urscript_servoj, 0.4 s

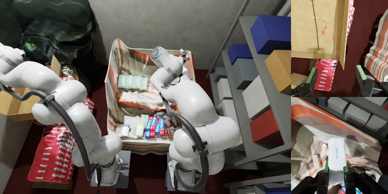R joints -11 -16 28 -130 -32 123 91, 520 -195 364, 32 -48 -81, -83 -55 0, 29. L joints 25 17 34 -89 -16 109 45, 423 772 370, 14 5 -99, 30 -95 0, 80. Camera -193 -9 1240, 51 3 -86, 5 -100 0
servoj([-0.1835, -0.2795, 0.4885, -2.2636, -0.5561, 2.1387, 1.5869]) # right
rq_move(173) # right
servoj([0.4280, 0.2976, 0.5853, -1.5474, -0.2713, 1.9077, 0.7797]) # left
rq_move(30) # left

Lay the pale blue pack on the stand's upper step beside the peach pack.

servoj([-0.1847, -0.1108, 0.5746, -2.2492, -0.7443, 2.2135, 1.7672]) # right
rq_move(254) # right
servoj([0.4303, 0.2984, 0.5865, -1.5457, -0.2734, 1.9042, 0.7818]) # left
rq_move(31) # left
